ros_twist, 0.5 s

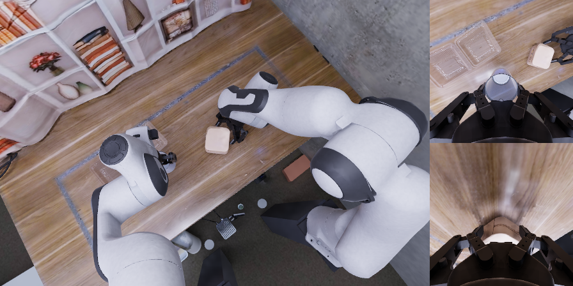R 515 -157 26, -2 51 -86, -100 -4 0, 85. L 529 114 179, 1 -13 -99, -44 -89 12, 67. Camera 293 56 1042, 21 -15 -97, -59 -81 0

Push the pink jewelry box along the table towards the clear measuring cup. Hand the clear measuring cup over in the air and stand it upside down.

right_twist: {linear: {x: 0.000, y: 0.002, z: -0.001}, angular: {x: 0.00, y: 0.00, z: 0.00}}
right_gripper: {position: 0.085}
left_twist: {linear: {x: 0.002, y: 0.002, z: 0.003}, angular: {x: -0.02, y: 0.00, z: 0.00}}
left_gripper: {position: 0.027}
